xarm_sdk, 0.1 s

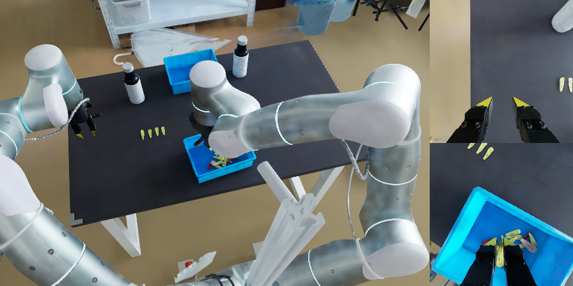R 501 5 82, -1 -1 -100, 56 -83 1, 9. L 654 433 101, -1 0 -100, 0 -100 0, 33. Camera -108 146 1091, 52 -13 -85, -25 -97 0
right.set_servo_cartesian([500.8, 5.1, 82.4, 179.6, 0.8, 34.1])
right.set_gripper_position(86)
left.set_servo_cartesian([654.3, 433.3, 101.2, 179.9, 0.4, 0.1])
left.set_gripper_position(333)

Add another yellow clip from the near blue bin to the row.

right.set_servo_cartesian([502.6, 8.7, 101.2, 180.0, 0.2, 34.2])
right.set_gripper_position(25)
left.set_servo_cartesian([654.3, 433.1, 101.2, 179.9, 0.4, 0.0])
left.set_gripper_position(338)
